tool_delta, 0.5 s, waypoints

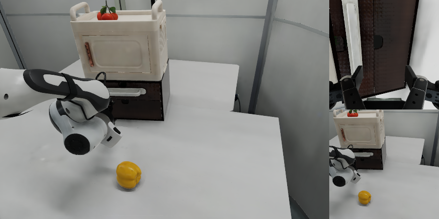R -238 538 798, 5 33 94, -1 94 -33, 69. Camera 662, -3 56 83, 100 5 0

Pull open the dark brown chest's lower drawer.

R518522523499508504498
